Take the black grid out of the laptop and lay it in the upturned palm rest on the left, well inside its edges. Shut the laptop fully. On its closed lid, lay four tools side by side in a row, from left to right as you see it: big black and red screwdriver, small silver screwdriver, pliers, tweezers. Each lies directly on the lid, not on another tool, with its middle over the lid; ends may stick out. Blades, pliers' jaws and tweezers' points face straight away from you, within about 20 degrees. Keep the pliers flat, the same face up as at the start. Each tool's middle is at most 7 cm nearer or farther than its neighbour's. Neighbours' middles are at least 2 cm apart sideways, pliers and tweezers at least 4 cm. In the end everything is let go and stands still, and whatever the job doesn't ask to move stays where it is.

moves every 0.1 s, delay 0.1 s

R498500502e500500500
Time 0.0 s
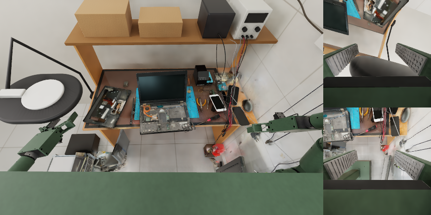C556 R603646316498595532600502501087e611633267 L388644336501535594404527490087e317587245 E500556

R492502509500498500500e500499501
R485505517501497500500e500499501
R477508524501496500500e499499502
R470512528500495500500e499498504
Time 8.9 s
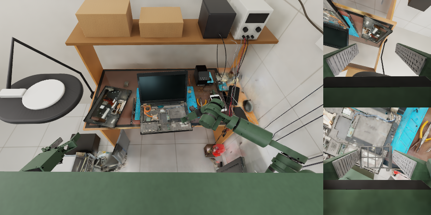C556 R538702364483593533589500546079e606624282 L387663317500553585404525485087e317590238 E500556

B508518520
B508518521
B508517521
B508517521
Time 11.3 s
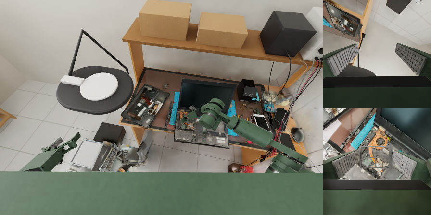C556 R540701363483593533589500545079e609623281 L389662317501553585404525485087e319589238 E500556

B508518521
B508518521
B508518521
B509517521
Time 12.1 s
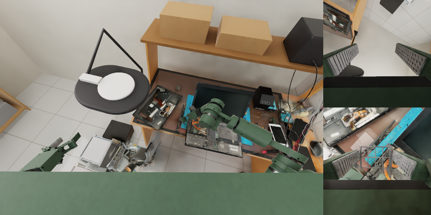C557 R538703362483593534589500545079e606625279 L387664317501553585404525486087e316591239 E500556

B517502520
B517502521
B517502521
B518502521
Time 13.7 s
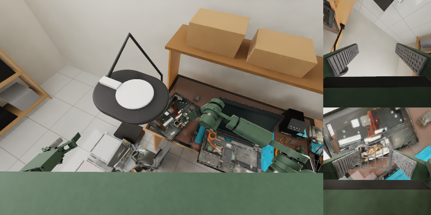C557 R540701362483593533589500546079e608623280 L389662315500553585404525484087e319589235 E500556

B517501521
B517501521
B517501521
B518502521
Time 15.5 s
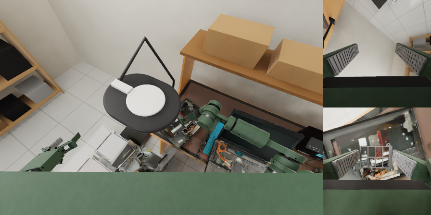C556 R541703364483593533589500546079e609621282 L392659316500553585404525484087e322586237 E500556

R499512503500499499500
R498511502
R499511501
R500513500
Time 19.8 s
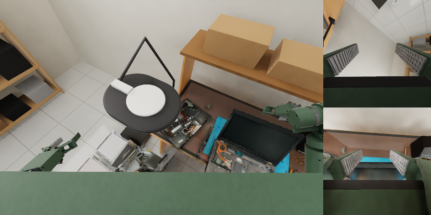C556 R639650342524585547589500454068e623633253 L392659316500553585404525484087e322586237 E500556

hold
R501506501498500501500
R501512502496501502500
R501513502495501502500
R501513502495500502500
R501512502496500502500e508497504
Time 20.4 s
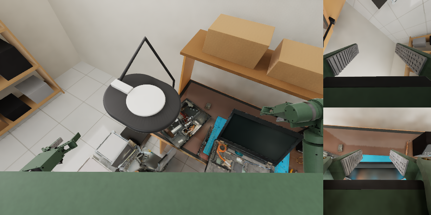C556 R639655343522588541589499454068e624632255 L392659316500553585404525484087e322586237 E500556

R502512502496500503500e509496503
R503513502496500502500
R501509502497500501500
R500508501
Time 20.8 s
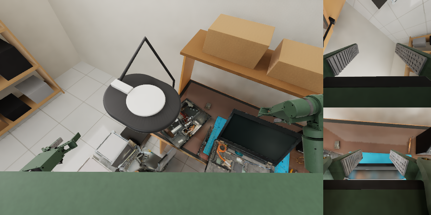C556 R640661344519591536589499454068e626631256 L392659316500553585404525484087e322586237 E500556

R500510501
R498504495499500501500
R496496491
R495494492498500501500
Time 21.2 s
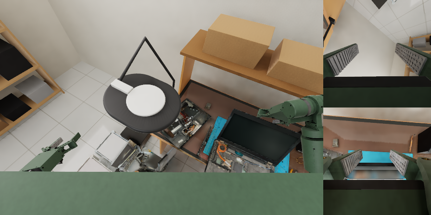C556 R639663343519592535589500454068e625631256 L392659316500553585404525484087e322586237 E500556

R495495492e504497504
R495495492498500501500e504498502
R495495491
R495494491498500501500
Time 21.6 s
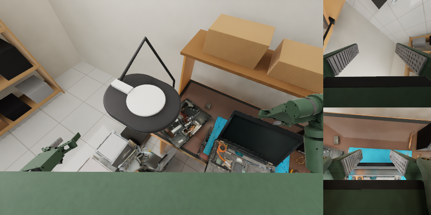C556 R637660339518593532589499454068e626631257 L392659316500553585404525484087e322586237 E500556

R495495491497500502500
R494496491
R494496489498500501500
R493497488497500502500
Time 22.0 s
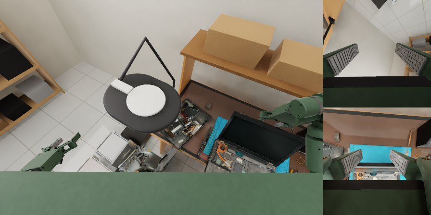C556 R635658334516594529589499454068e625630259 L392659316500553585404525484087e322586237 E500556

R493496489497500502500
R493496489497500501500
R494497491498500501500
R494498490498500502500
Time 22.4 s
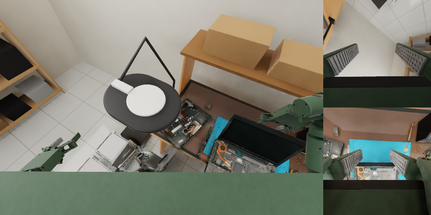C556 R632657329514596524588499453068e624630261 L392659316500553585404525484087e322586237 E500556

R493498488497500502500
R493498488497500501500
R494498489498500501500
R494499489498500502500
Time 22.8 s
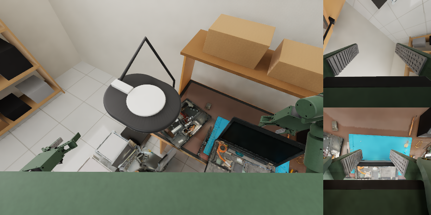C556 R630656324512597521588499453068e622630262 L392659316500553585404525484087e322586237 E500556

R493499489497500502500
R494501489497500501500
R494504489497500502500
R493505489497500502500
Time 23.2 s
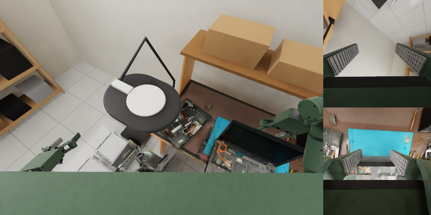C556 R627656319509598516588499453069e621631262 L392659316500553585404525484087e322586237 E500556

R494505489497500501500
R494505488496500502500
R493504488497500502500
R494504489497500502500e502501495
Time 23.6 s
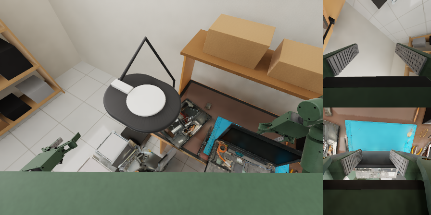C556 R624658314507599511589499453069e619632260 L392659316500553585404525484087e322586237 E500556

R497503494e505500497
R498505494
R495508491499500500500
R495509490
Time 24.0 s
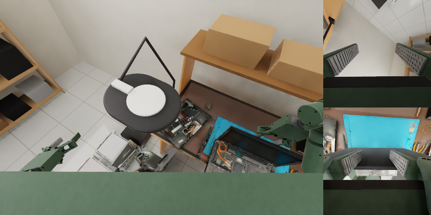C556 R622660310505599509589500453069e619632258 L392659316500553585404525484087e322586237 E500556

R495509490498500501500
R495509490
R495509491499500501500
R495509490
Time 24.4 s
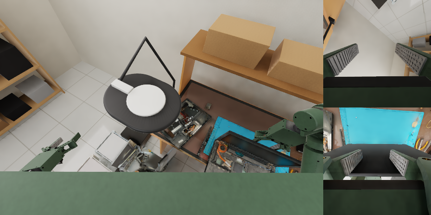C556 R620664306504600507589500453069e619634253 L392659316500553585404525484087e322586237 E500556

R497505493499500500500e505500492
R497506494e506500492
R497510494
R496511492
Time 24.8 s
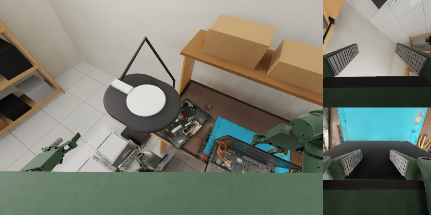C556 R619668303504600506589499453069e619635248 L392659316500553585404525484087e322586237 E500556

R496511491
R496511492
R496511492
R496511492
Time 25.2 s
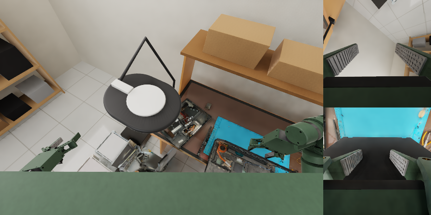C556 R617672300504600506588499453069e619636241 L392659316500553585404525484087e322586237 E500556

R498507494
R498507495
R497510494
R497512493
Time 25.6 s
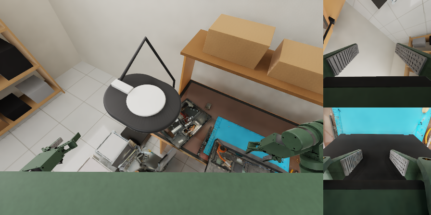C556 R616676298504600506588499453069e618636235 L392659316500553585404525484087e322586237 E500556

R497512494
R497512493
R497512493
R497512493
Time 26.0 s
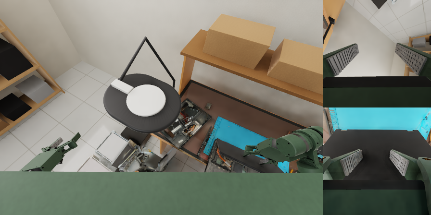C556 R615682295504600506588499453069e618636229 L392659316500553585404525484087e322586237 E500556

R498508496
R499508496
R498512496
R498513495
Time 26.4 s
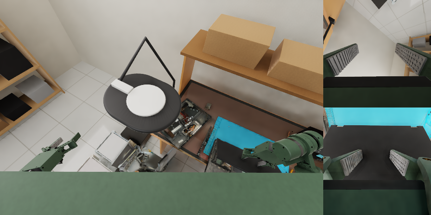C556 R614686294504600506588499453069e618635224 L392659316500553585404525484087e322586237 E500556

R498513495
R498513495
R498513495
R498513495
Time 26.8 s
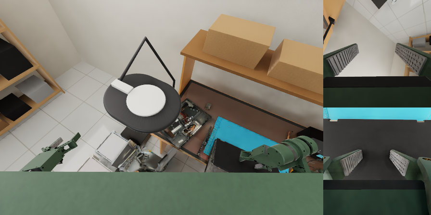C556 R613692292504600506588499453069e618635219 L392659316500553585404525484087e322586237 E500556

R499507496
R499508497
R499512498
R498513497
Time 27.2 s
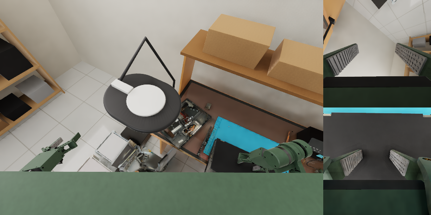C556 R612696291504600506588499453069e617634216 L392659316500553585404525484087e322586237 E500556

R498513497
R499513497
R499513497
R499513497
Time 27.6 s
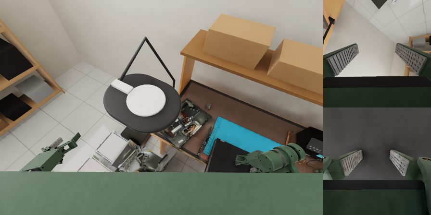C556 R612702290504600506589499453069e617633213 L392659316500553585404525484087e322586237 E500556

R500508498
R500504499
R500504500
R500491500
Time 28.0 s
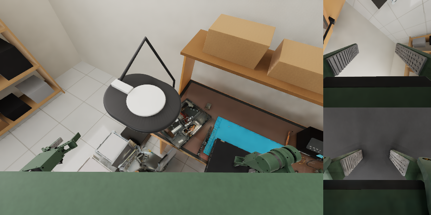C556 R611705289504600506589499454069e617633211 L392659316500553585404525484087e322586237 E500556

R500478500
R512468492500504501486
R524461484500509501486
R533465479501514501490
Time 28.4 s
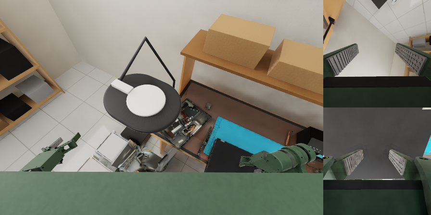C556 R615694286503600505586500449059e618633212 L392659316500553585404525484087e322586237 E500556

R538470476501518501500
R521484486501511500500
R504497498
hold
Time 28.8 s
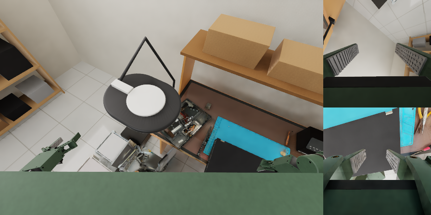C556 R626685279504600506576501435053e620632208 L392659316500553585404525484087e322586237 E500556

hold
hold
R504505496499502501500e503498498
R516517485496510502500e511492486
R533530469494519503500e520483473
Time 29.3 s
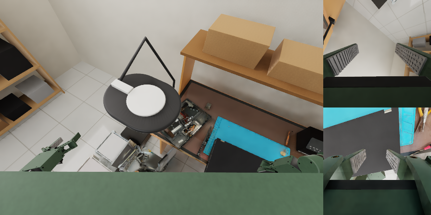C556 R628687277502600504573501432053e621630205 L392659316500553585404525484087e322586237 E500556

R548536455493527503500e526474462
R561534446493534503500e530466459
R572526444496538501500e530460460
R577514448499538498500e527458464
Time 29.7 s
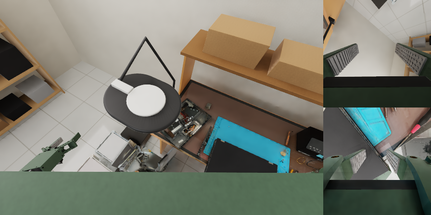C556 R651702259497600496534497406053e632618191 L392659317500553585404525484087e322586237 E500556

R574502456501534497500e524461473
R562495468502528497500e519468482
R538495482501517498500e511480490
R514498493500505499500e504493497
